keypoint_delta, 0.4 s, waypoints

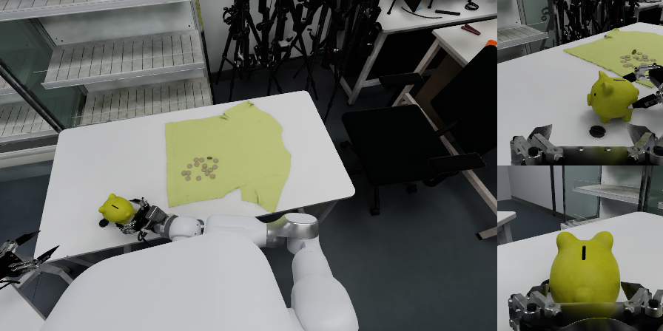R -458 863 321, -88 33 33, 35 2 94, 87. L -624 781 201, 46 43 78, 86 0 -51, 88. Camera 913, 0 86 51, 100 1 0

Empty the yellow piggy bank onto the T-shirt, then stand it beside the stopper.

R519491494500504495502502504
